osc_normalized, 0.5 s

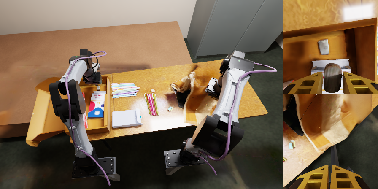R 209 -368 238, 12 -10 -99, -64 -77 0, 0. L 464 222 97, 22 -5 -97, -12 -99 3, 20. Camera -128 -14 854, 53 -3 -85, -10 -99 -2

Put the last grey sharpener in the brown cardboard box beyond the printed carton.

[0.000, 0.000, 0.000, 0.000, 0.000, 0.000, 1.00, 0.050, 0.218, -0.222, 0.010, 0.038, 0.164, 0.65]
